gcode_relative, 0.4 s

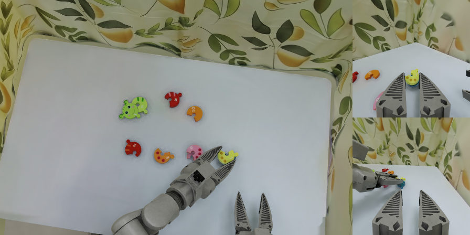R 337 -265 82, 87 4 -49, 5 -100 0, 59. L 456 -185 51, 63 -55 -54, -66 -75 0, 47. Camera 227 -64 1247, 27 3 -96, 11 -99 0

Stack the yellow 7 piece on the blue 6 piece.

T1 G91 G1 X0.0 Y0.0 Z0.0 A0.0 B0.0 C0.0 S61.0
T2 G91 G1 X-0.6 Y-3.1 Z-17.6 A0.3 B0.0 C-0.6 S32.0
